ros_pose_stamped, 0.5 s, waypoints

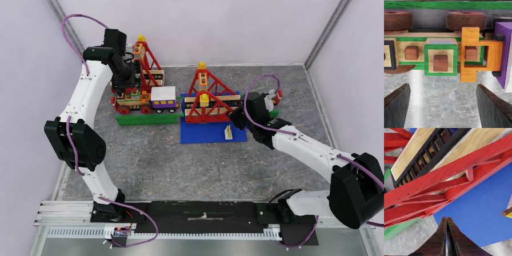R 349 -116 147, 78 18 -60, -43 -54 -72, 0. L 426 263 215, 49 1 -87, 3 -100 1, 55. Camera -110 4 850, 49 3 -87, 1 -100 -3
right_pose: {position: {x: 0.3491, y: -0.1157, z: 0.1471}, orientation: {x: -0.805, y: 0.387, z: -0.349, w: 0.282}}
right_gripper: {position: 0.0000}
left_pose: {position: {x: 0.4265, y: 0.2632, z: 0.2154}, orientation: {x: -0.967, y: -0.016, z: -0.255, w: 0.000}}
left_gripper: {position: 0.0549}

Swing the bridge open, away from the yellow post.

right_pose: {position: {x: 0.3586, y: -0.1370, z: 0.1067}, orientation: {x: -0.793, y: 0.441, z: -0.340, w: 0.249}}
left_pose: {position: {x: 0.4265, y: 0.2640, z: 0.2156}, orientation: {x: -0.967, y: -0.016, z: -0.256, w: 0.003}}
left_gripper: {position: 0.0557}
